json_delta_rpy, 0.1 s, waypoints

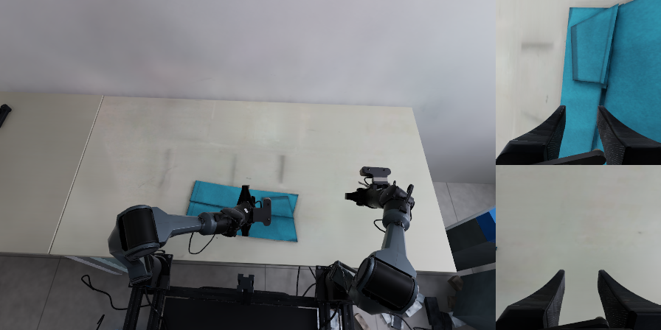R 259 -381 143, 41 1 -91, 1 -100 -1, 37. L 222 -15 84, 52 -26 -81, -85 -5 -53, 38. Camera -127 -18 1044, 47 3 -88, 7 -100 1

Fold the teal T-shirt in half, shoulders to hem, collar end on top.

{"right": {"position": {"x": -0.2, "y": 0.4, "z": 0.3}, "rotation": {"roll": 0.0, "pitch": 0.6, "yaw": 0.6}, "grip": 0.38}, "left": {"position": {"x": -3.8, "y": -29.1, "z": 4.1}, "rotation": {"roll": -6.4, "pitch": 6.4, "yaw": 19.5}, "grip": 0.39}}
